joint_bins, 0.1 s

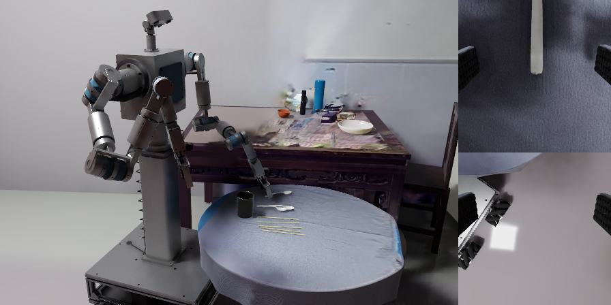R joints 142 -50 -95 -116 66 141 0, 348 -398 351, 22 4 -97, 58 -81 10, 93. L joints -95 -90 139 -86 18 88 -87, 461 294 17, 29 24 -92, 61 -79 -1, 93. Camera 949 -1612 960, -32 88 -34, 94 34 0

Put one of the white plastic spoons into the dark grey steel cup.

128 128 128 128 128 128 128 253 128 128 128 128 127 128 128 141
